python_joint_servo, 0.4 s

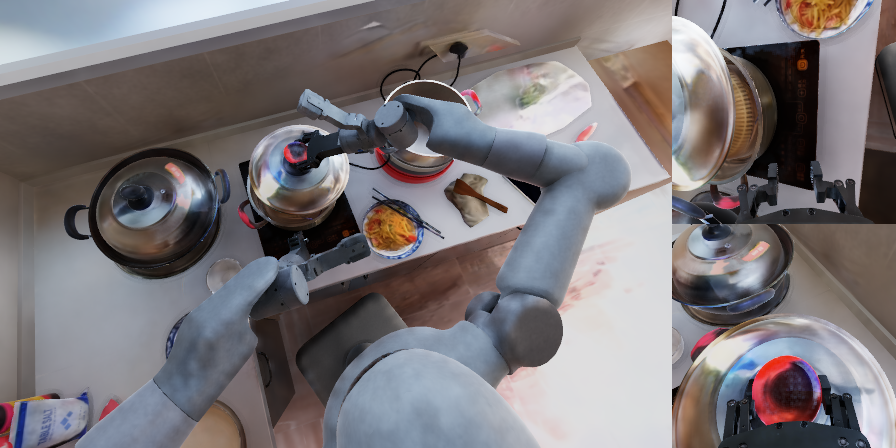R joints 112 65 -112 -100 94 30 13, 549 -160 264, 59 58 -56, 70 -72 -2, 57. L joints -135 26 114 -118 -78 42 -22, 348 -36 241, 31 -37 -88, -89 22 -40, 31. Camera 176 13 931, 25 -19 -95, -61 -79 0
right.servo_j([1.953, 1.132, -1.959, -1.742, 1.633, 0.516, 0.220])
right.gripper.move(0.057)
left.servo_j([-2.349, 0.457, 1.988, -2.064, -1.355, 0.741, -0.392])
left.gripper.move(0.031)

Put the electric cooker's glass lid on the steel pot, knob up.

right.servo_j([2.000, 1.027, -2.082, -1.752, 1.703, 0.445, 0.133])
right.gripper.move(0.017)
